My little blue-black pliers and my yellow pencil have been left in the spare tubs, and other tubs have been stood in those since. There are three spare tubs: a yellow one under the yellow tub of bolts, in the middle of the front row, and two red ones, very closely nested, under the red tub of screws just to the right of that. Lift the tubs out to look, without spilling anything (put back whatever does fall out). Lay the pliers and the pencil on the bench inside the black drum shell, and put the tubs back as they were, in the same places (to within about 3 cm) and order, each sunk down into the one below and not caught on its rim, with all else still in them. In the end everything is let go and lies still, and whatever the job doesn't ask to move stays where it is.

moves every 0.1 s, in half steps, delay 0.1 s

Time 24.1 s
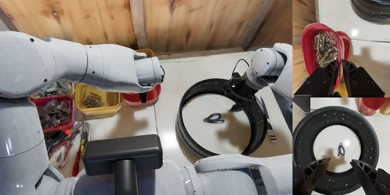C563 R582678334486599499493500600062e604583264 L488675351494593536515536408006e438565296

L404430508506500501495
L404434504e436458430
L406434504e442462423
L404430506506498501495
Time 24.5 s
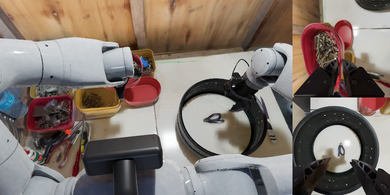C563 R582678334486599499493500600062e604583264 L472664350494593536514536408006e426558285

L404430504506498499495
L406432504506498499495
L406432504506496499495
L424444506506498499495
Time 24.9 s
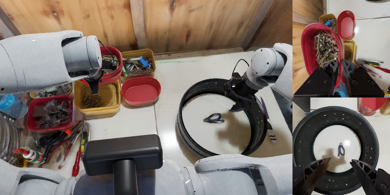C563 R582678334486599499493500600062e604583264 L453653348494593536514536408006e414554271

L440454508506498499495
L469472508
L487482512506498501495
L496488513506500501495
